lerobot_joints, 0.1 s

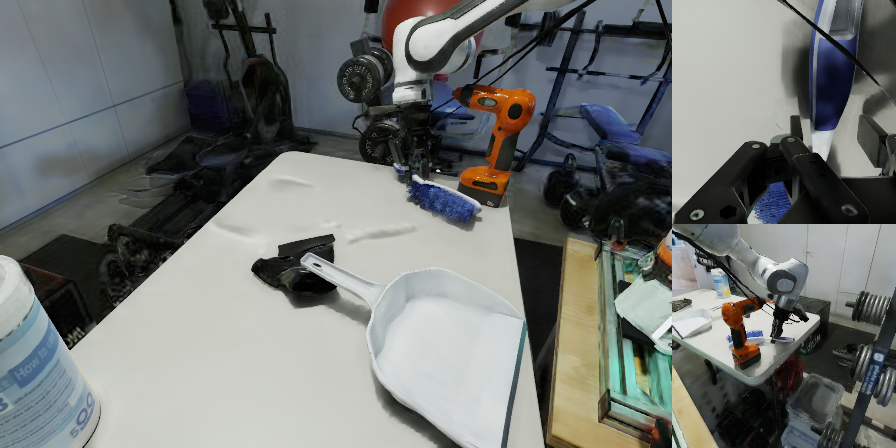R joints -43 26 32 -109 -3 112 -153, 532 -90 25, -27 22 -94, -60 -80 -1, 45. Camera 303 751 437, 39 -73 -55, -87 -49 4
{"j1.pos": -42.5, "j2.pos": 26.1, "j3.pos": 32.0, "j4.pos": -108.8, "j5.pos": -3.4, "j6.pos": 112.5, "j7.pos": -152.7, "grip.pos": 52}

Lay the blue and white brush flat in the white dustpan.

{"j1.pos": -42.9, "j2.pos": 27.9, "j3.pos": 32.9, "j4.pos": -107.4, "j5.pos": -5.2, "j6.pos": 112.6, "j7.pos": -151.2, "grip.pos": 52}
